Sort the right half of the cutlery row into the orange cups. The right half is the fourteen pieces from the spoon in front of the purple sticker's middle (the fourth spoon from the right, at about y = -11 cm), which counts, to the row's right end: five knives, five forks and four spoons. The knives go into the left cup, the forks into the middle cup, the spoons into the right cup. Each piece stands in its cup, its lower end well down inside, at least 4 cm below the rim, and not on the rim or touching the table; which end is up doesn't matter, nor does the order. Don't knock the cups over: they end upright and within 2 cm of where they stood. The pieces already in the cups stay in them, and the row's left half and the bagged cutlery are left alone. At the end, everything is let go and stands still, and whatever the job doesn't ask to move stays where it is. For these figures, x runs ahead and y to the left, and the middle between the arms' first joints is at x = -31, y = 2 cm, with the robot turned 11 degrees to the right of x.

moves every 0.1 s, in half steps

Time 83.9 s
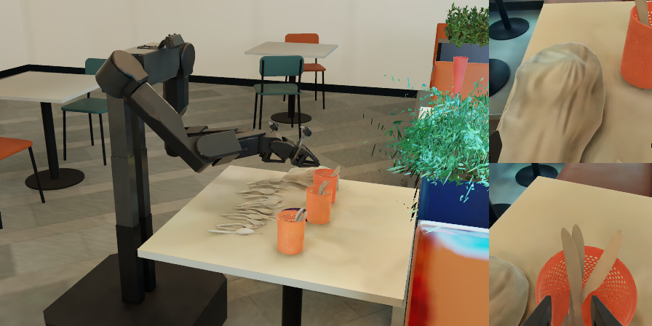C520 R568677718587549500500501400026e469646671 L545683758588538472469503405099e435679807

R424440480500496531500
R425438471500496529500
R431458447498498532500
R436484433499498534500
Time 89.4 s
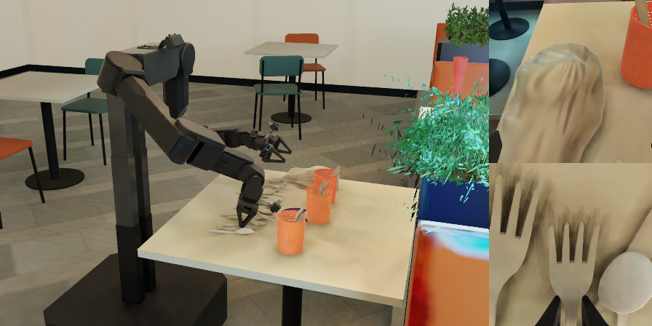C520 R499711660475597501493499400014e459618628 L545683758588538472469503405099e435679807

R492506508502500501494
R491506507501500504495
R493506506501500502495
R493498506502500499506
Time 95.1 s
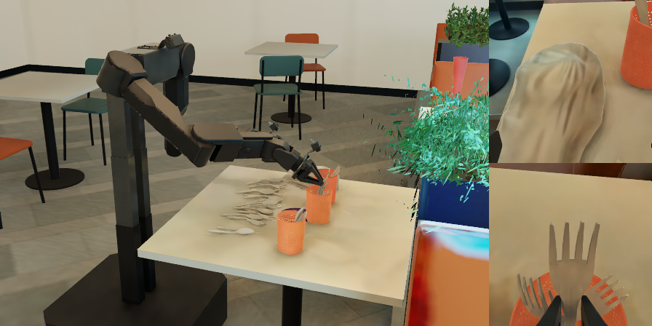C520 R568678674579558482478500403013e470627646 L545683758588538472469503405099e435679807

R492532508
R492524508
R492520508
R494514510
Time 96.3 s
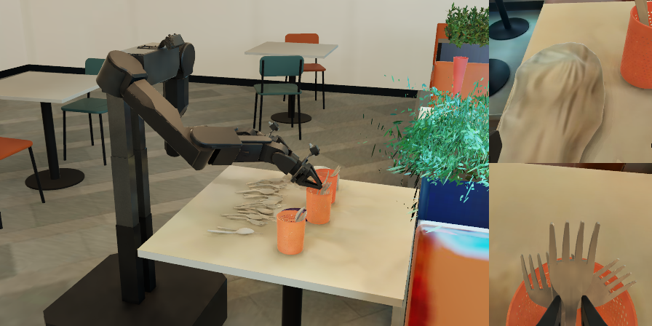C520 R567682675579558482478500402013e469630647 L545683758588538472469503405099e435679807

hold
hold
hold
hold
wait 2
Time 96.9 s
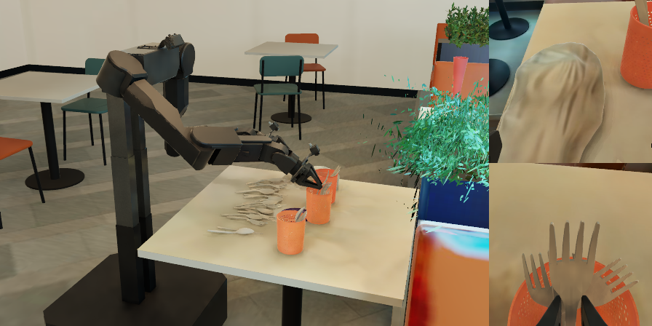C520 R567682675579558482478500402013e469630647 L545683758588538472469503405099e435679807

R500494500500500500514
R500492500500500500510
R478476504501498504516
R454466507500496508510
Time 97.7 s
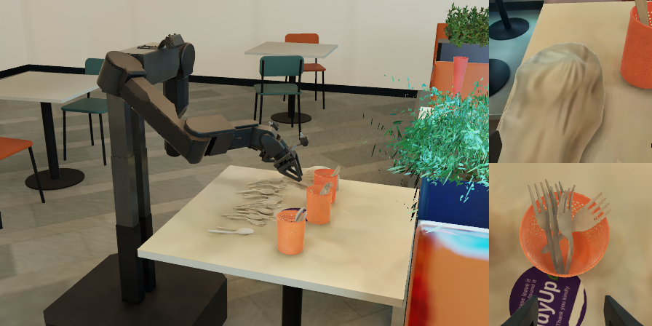C520 R547674676559580490485498401044e465619635 L545683758588538472469503405099e435679807

R398506447501484541500e447462430
R406522433501484541500e442472435
R413528425501488539500
R411530425501490541500
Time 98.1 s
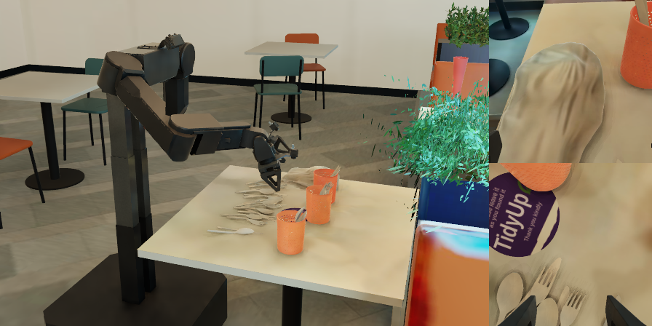C520 R527681666531595498498498400045e456613624 L545683758588538472469503405099e435679807

R417526426501490539500
R419526425501492539500
R423530426499494534500
R428534422497496528500
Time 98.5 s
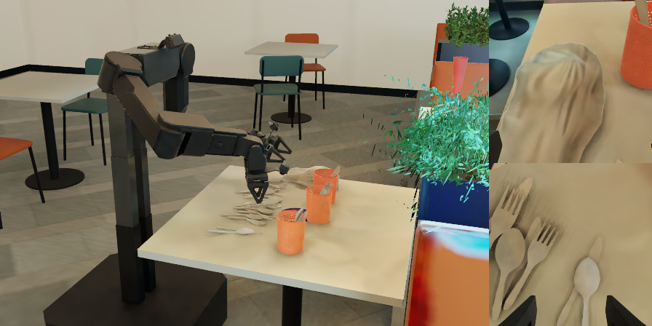C520 R511687657506600502509501400045e449610618 L545683758588538472469503405099e435679807

R433544431496500516500
R438554441497506505500
R449562466499504504500
R463568486497502505500
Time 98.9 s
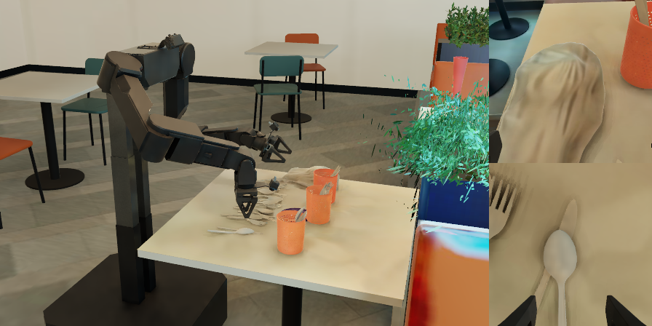C520 R502696649502600501508501400045e443612615 L545683758588538472469503405099e435679807

R487554499
R499546513
R503536518e509532516
R499532513e506528513
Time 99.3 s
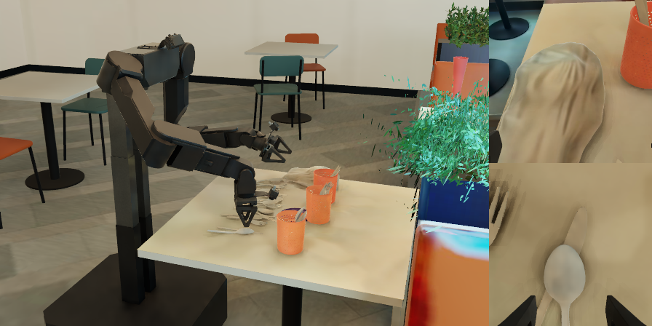C520 R503704651501600500508500400045e444617617 L545683758588538472469503405099e435679807

R497524505
R501516502
R501510502
R496508501
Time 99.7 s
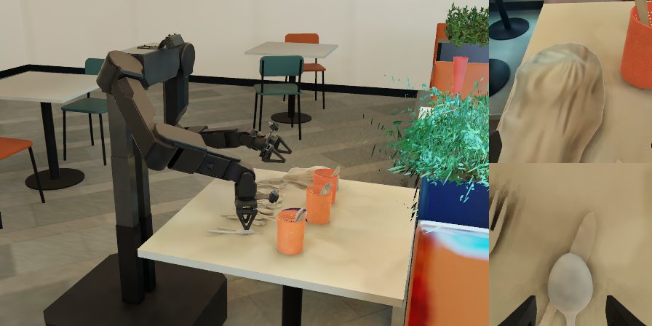C520 R503706652501600500507500400045e445619618 L545683758588538472469503405099e435679807

R496504499
R495504497
R495504497
R496504499
R496504499
R498502499
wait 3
R498500499
R496502499
R496504499501498502500
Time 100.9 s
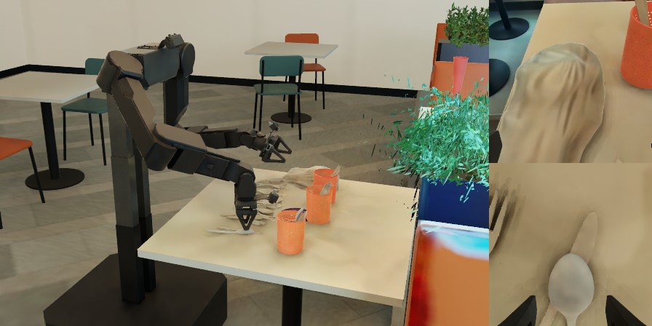C520 R503707652501600500508500400045e445619618 L545683758588538472469503405099e435679807

R496506501
R498510499
R497514497
R498518499
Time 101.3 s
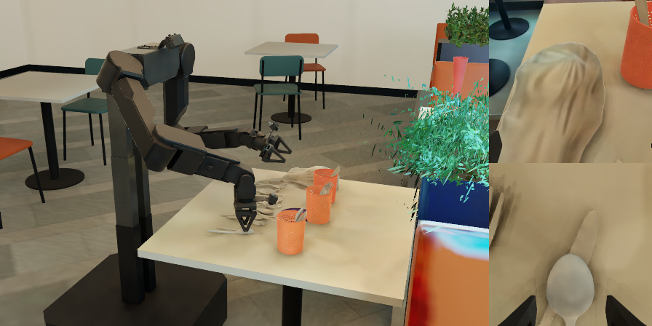C520 R502708651501600501508500400045e445620618 L545683758588538472469503405099e435679807

R498518501
R501516502
R501516504
R501514502
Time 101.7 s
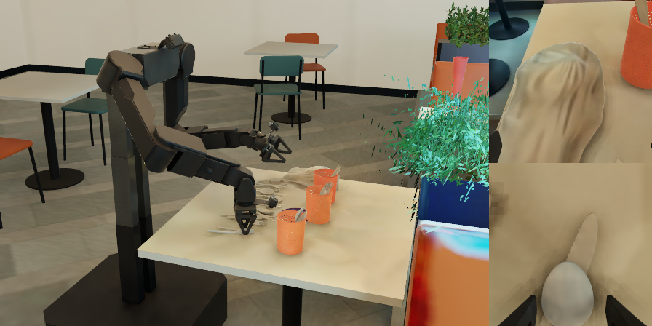C520 R502711651501600500508500400045e445621619 L545683758588538472469503405099e435679807

R499512504
R501510504
R501508504
R501506504
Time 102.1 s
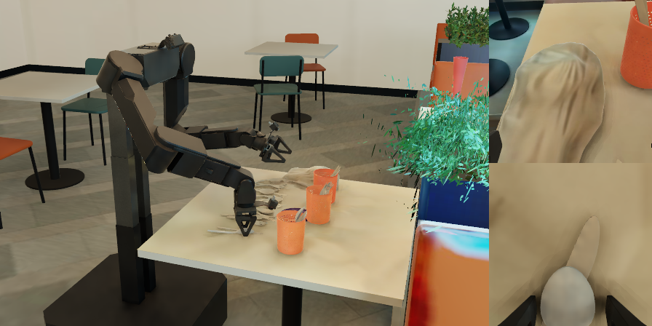C520 R502712651500600500508500400045e445622620 L545683758588538472469503405099e435679807

R499506504
R499506504500500500495
R501506504500500500495
R499506504500498500491
R499506502501498502491
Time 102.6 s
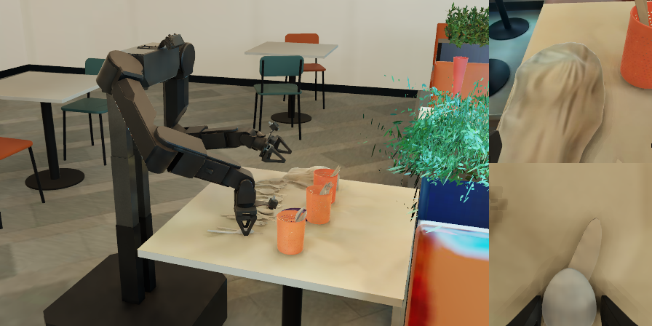C520 R503712651501600501508501400036e445622620 L545683758588538472469503405099e435679807

R499506502501500502491
R498506501500502500491
R496506501500500500491
R497506503501500502495
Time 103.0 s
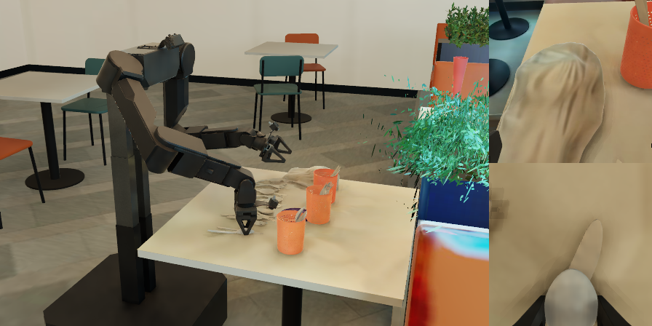C520 R503712652501600501508501400033e446622620 L545683758588538472469503405099e435679807

R496506501501500502495
R497498503500500500495
R496488501499500498505
R502454499502498491500
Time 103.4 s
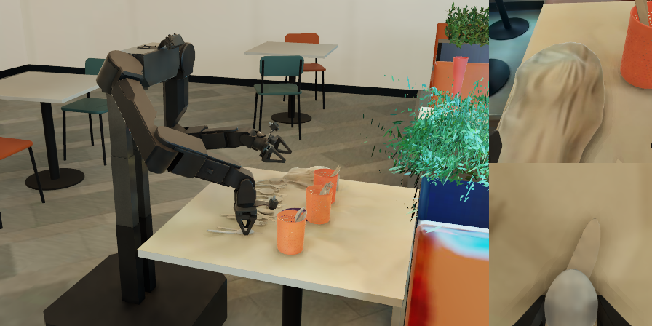C520 R502712652501600500508500400033e445621619 L545683758588538472469503405099e435679807

R507420494501498483500
R519426480501500483500
R536444473503500487500e483478482
R535468478502500491500e494490493
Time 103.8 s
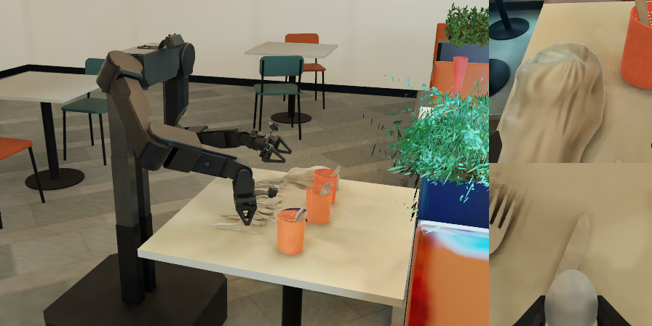C520 R505702650509600502509501400033e442618616 L545683758588538472469503405099e435679807

R530478475500502494500
R523480477
R520482482499502496500
R525476485500502494500
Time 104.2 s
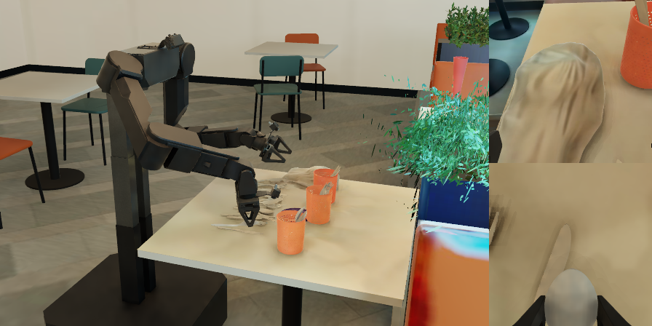C520 R506702648509600501509501400033e441618616 L545683758588538472469503405099e435679807

R525476487500500494500
R529474484500502494500
R525476487500502494500
R521478492
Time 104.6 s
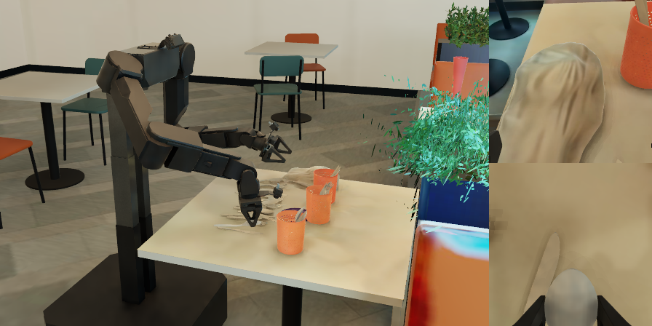C520 R508701646510599501508500400033e442617616 L545683758588538472469503405099e435679807

R516480498
R514480498
R514480498
R514480498
R510484499
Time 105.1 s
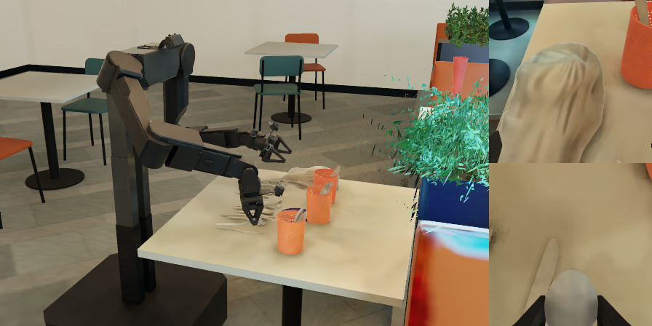C520 R510700645512599501508500400033e442616615 L545683758588538472469503405099e435679807

R504492501
hold
hold
R507482494497504490500
R514466490497506482500
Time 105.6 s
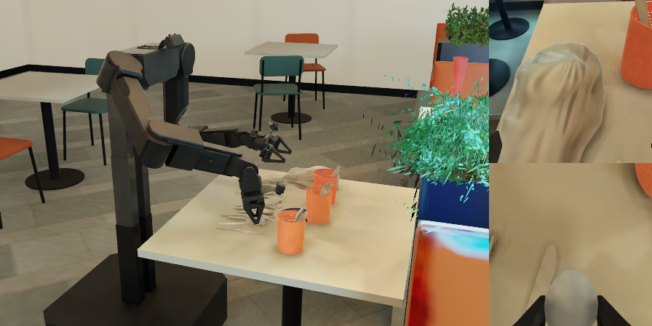C520 R511698645516599501506500400033e441616615 L545683758588538472469503405099e435679807

R519440486496508470500
R522426475492512463500
R521418480493512460500
R525418485493512458500
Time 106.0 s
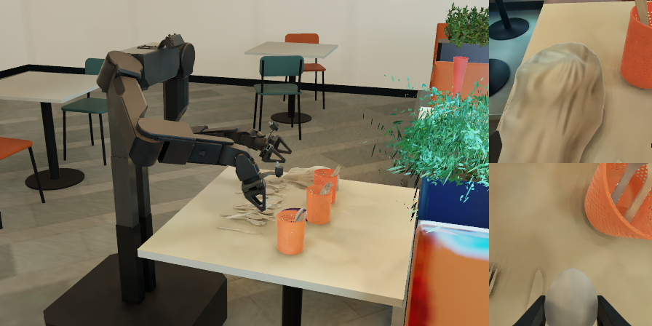C520 R518683640541591493495494400033e435613611 L545683758588538472469503405099e435679807

R523416487494512458500
R519422486495512460500e462512490
R518424483493512458500e467518493
R513436488496514462500
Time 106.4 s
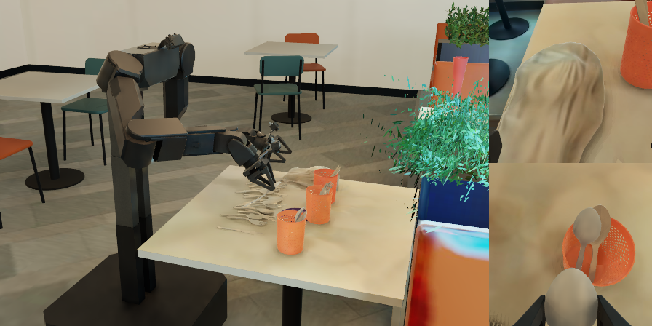C520 R525666636565575484483493402033e430614609 L545683758588538472469503405099e435679807

R517434485494512462500
R526430482493512460500
R528444474494514462500
R535458476495512466500
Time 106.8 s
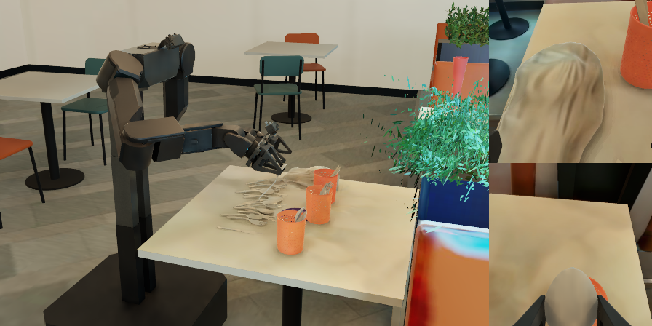C520 R530651631581551473471495404033e428615609 L545683758588538472469503405099e435679807

R541482476496512470500
R549496474496512472500e518552526
R541524468496512478500
R536538467497512480500
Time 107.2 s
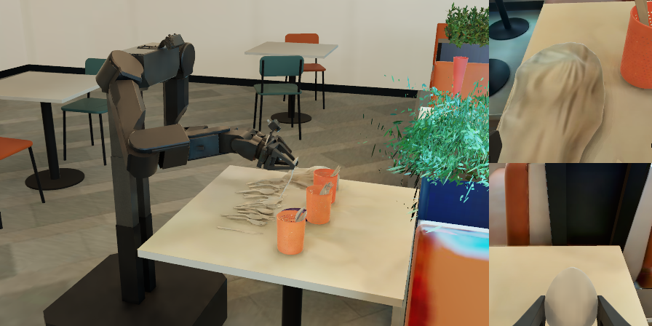C520 R540645626589528465464500407033e431624613 L545683758588538472469503405099e435679807

R524560475497510490500
R515574481499506498500
R502584491
R492584494502504506500
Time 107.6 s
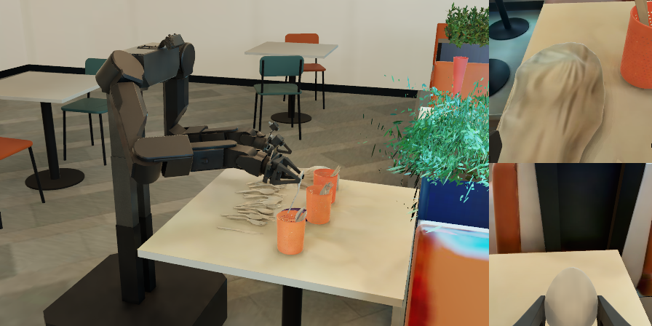C520 R544655622590523462461500408033e432631617 L545683758588538472469503405099e435679807

R488580501
R489576505
R489574505
R491570505e491540521
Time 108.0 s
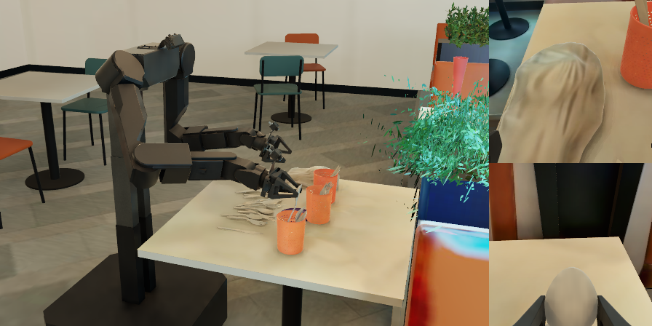C520 R543666623589523462461500408033e431636619 L545683758588538472469503405099e435679807

R491560505e493536521
R491552505
R492542502
R492536502
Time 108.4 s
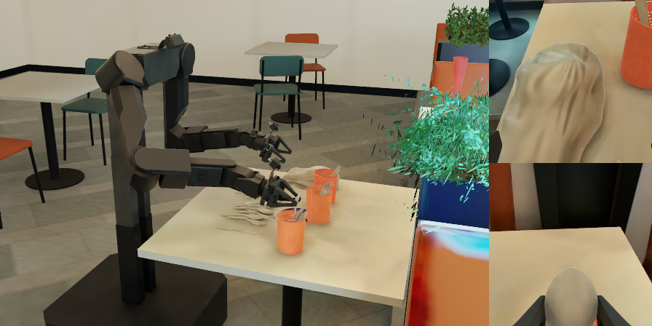C520 R542672623589524462460501408033e430639622 L545683758588538472469503405099e435679807

R493528504
R496522507
R498516507
R496516507
R495516505
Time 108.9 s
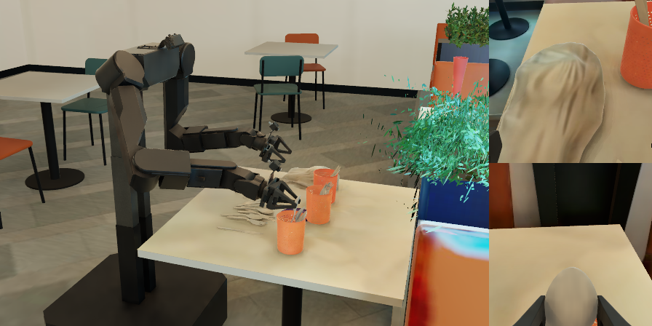C520 R542674623589524461460501408033e430640622 L545683758588538472469503405099e435679807

R495516505
R497514505
R499508502
hold
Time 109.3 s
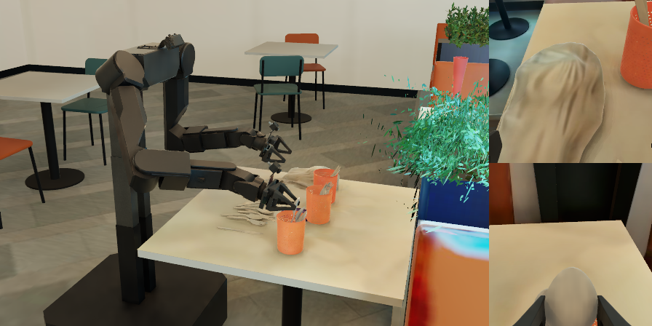C520 R541675623589525462460501408033e430641623 L545683758588538472469503405099e435679807

hold
hold
R498498501500500500514
R500492500500500500510
R481480507501498504507
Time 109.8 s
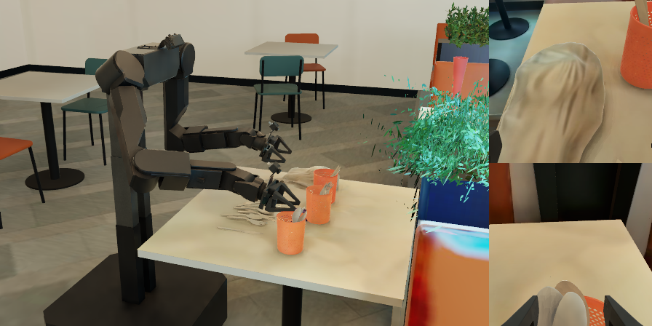C520 R541676623588527461460501409043e430640622 L545683758588538472469503405099e435679807

R462468513502498506500
R451456518505494519506
R449460516512494534506
R454452521512492534510
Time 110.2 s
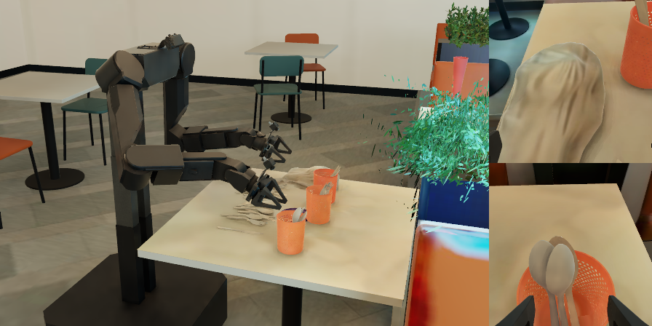C520 R531676626581545463460499409048e426636618 L545683758588538472469503405099e435679807

R459440526514492534508
R454466529512492536500
R450484530512492536500e497458480
R455508531515494539495e503472489
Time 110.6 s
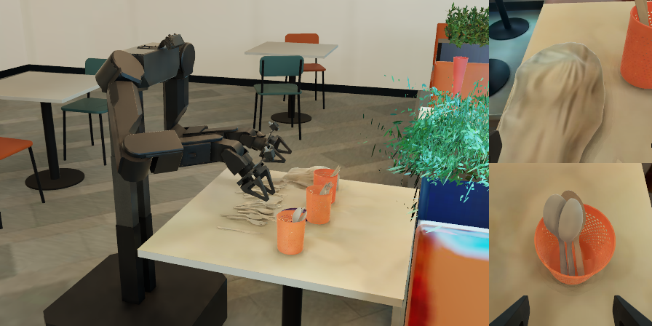C520 R522672632566571473463498407055e426626612 L545683758588538472469503405099e435679807

R461518525515494537495
R470524519513496538491
R473530516511496539492
R477532515513496538491
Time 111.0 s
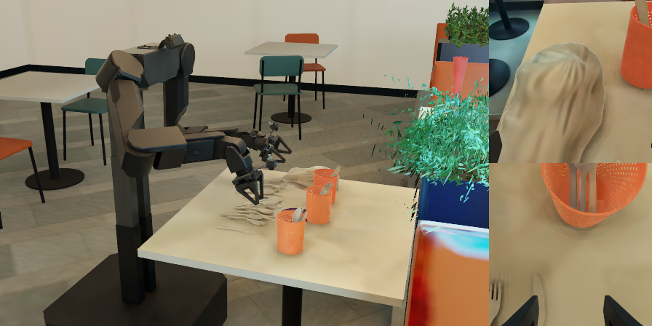C520 R512679638539591485468499405041e430622612 L545683758588538472469503405099e435679807

R482534517513498538494
R485532519512498534492
R486532518512498534494
R485532514509498533500
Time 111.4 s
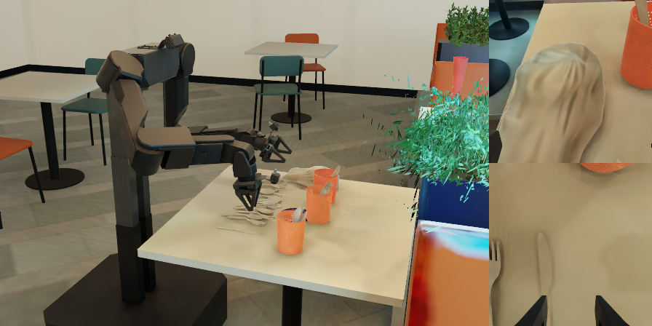C520 R507688643514599495471500404031e435622614 L545683758588538472469503405099e435679807

R489530511509498531500
R484540517506500521500
R485552519502502508500
R484558523
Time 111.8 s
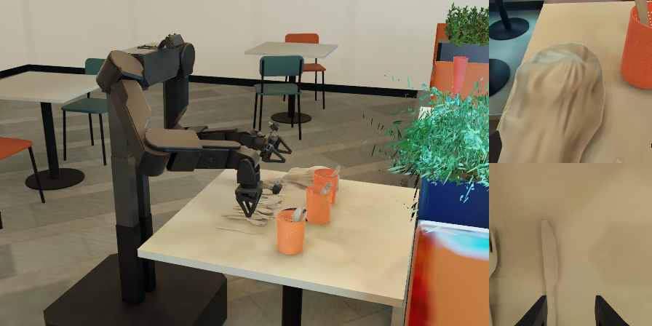C520 R505696647503600499471500404031e440624617 L545683758588538472469503405099e435679807

R478568525502500506500e507528517
R491554519e515520517
R500540516
R501534512
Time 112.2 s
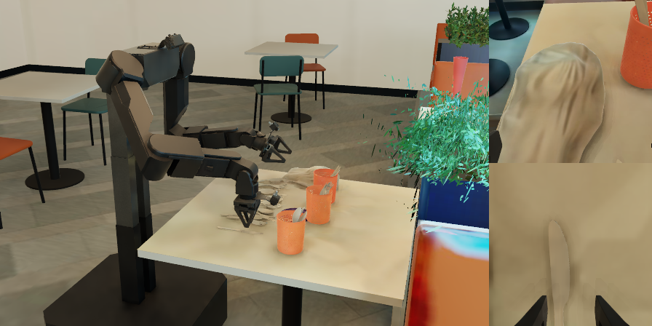C520 R504704650502600499471500404031e441628620 L545683758588538472469503405099e435679807

R499530513
R498522507
R498518507
R497512503
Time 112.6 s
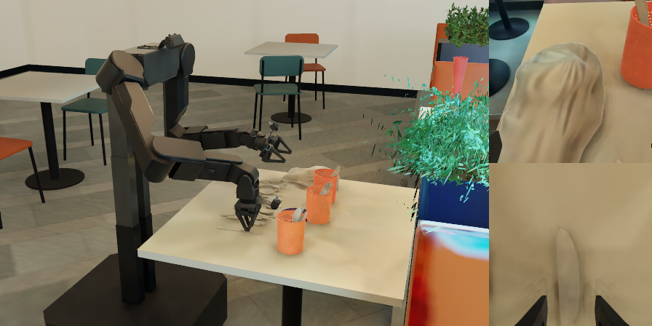C520 R505709652502600499471500404031e442631622 L545683758588538472469503405099e435679807

R497506503
R496502501
hold
hold
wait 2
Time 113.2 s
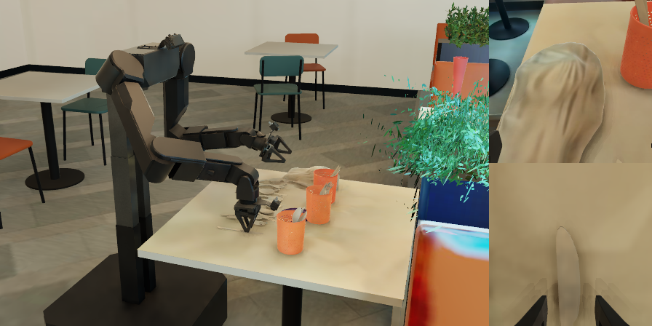C520 R505710652501600499471499404031e442631622 L545683758588538472469503405099e435679807

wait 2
R501500502
R501502502
R501504504
R499506504
R499512502
R498516501
R496516499
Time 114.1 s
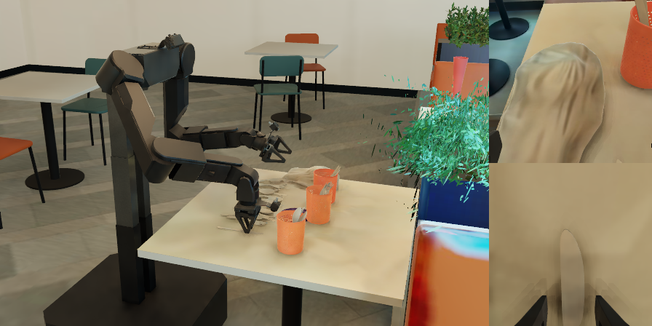C520 R505711652501600499471500404031e443632623 L545683758588538472469503405099e435679807

R496514499
R498512499
R498512499
R498510501
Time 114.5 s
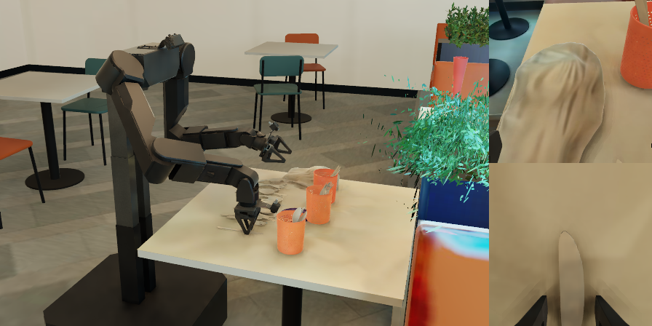C520 R505712652501600499471500404031e443632623 L545683758588538472469503405099e435679807

R498510501
R498510501501502502495
R498510501501502502495
R498510499501502502491
R496510495498502501491
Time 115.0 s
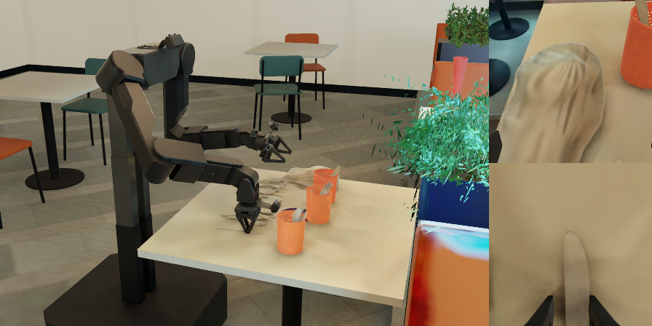C520 R505712653501600500472501404021e443632624 L545683758588538472469503405099e435679807

R496510493498502501491
R493508496499500502491
R493508498501498502493
R493506496499500502494
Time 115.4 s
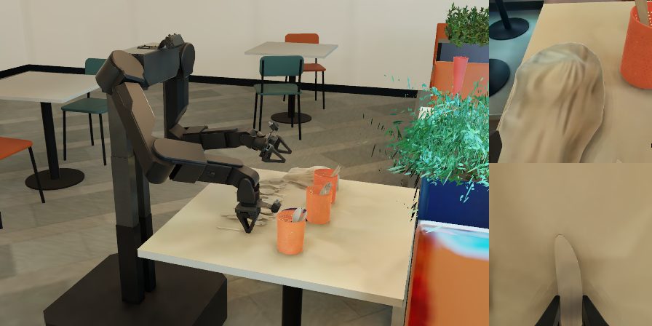C520 R505712653502600500471500404014e443632624 L545683758588538472469503405099e435679807

R493506496499500502495
R493506496499500502495
R493498496498500501505
R495488495
R499454502498500492500
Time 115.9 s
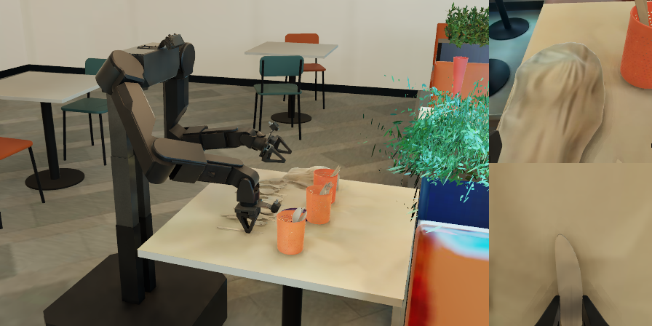C520 R505711653501600500470500405014e443632623 L545683758588538472469503405099e435679807

R503422503493500483500
R514428515495496483500
R527448522499494488500
R527468522499496490500
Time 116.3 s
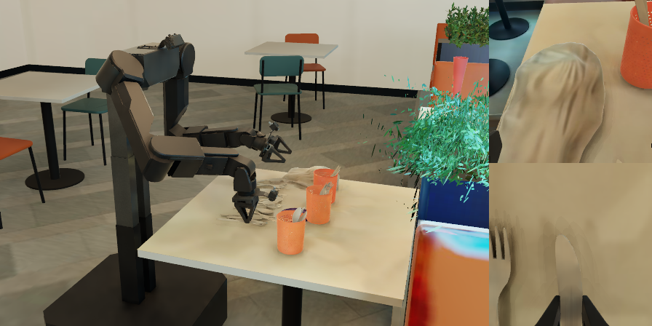C520 R505704655507600497469499405014e442630621 L545683758588538472469503405099e435679807

R526474526500496492500
R523476525500496494500
R524476520498498492500
R523476516498498492500
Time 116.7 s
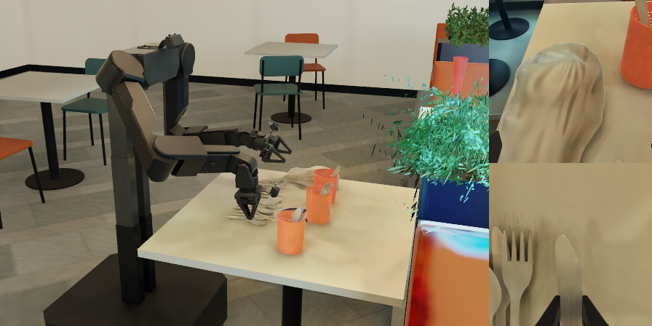C520 R507702658509600496469499405014e444630623 L545683758588538472469503405099e435679807

R522476519500496494500
R521476517500496494500
R518476514498498494500
R515480508498498494500
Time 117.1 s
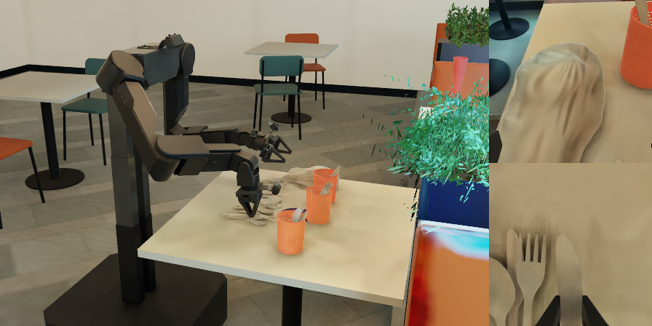C520 R508701660509599496469499405014e445630624 L545683758588538472469503405099e435679807

R514482506500496494500
R512482505
R511482503
R511482503
